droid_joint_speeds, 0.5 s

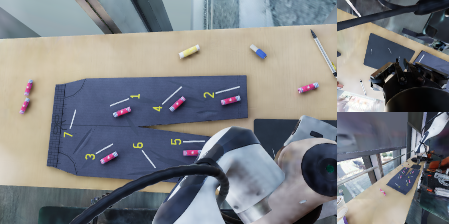R joints -13 29 -21 -123 22 151 -72, 472 -324 69, 4 -1 -100, -38 93 -2, 20. Camera 454 -191 850, 17 18 -97, 5 -98 -17

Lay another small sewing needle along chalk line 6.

[-0.22, 0.12, 0.13, 0.13, -0.07, 0.01, -0.56, 0.77]
